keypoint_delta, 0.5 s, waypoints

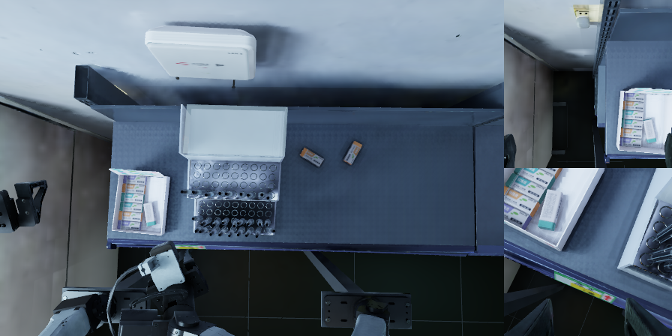R -172 785 -135, -22 82 53, 92 -1 38, 48. L -407 598 15, 0 89 46, 100 0 0, 98. Camera 900, -2 100 8, 100 2 0

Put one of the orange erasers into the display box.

R706494500483511452471510489 L500500500
